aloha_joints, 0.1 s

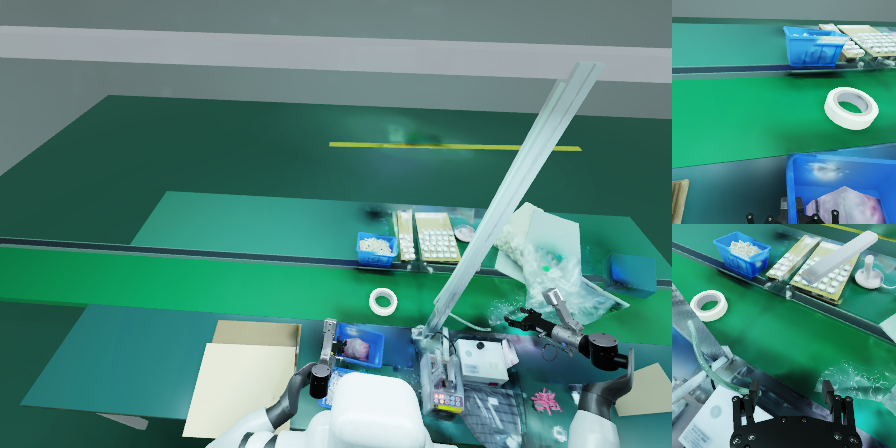R joints -2 69 25 -74 27 33 69, 459 -532 279, 68 40 -61, 50 -86 -1, 71. L joints -2 33 44 -121 -57 29 54, 409 90 82, 78 -15 -61, -13 -99 8, 9. Camera -56 70 1248, 68 4 -73, 7 -100 1
[-0.026, 0.570, 0.770, -2.105, -0.998, 0.502, 0.943, 0.13, -0.035, 1.202, 0.436, -1.295, 0.475, 0.580, 1.207, 1.00]

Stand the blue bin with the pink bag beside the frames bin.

[-0.021, 0.573, 0.776, -2.091, -0.989, 0.491, 0.934, 0.00, -0.035, 1.202, 0.436, -1.295, 0.475, 0.580, 1.207, 1.00]
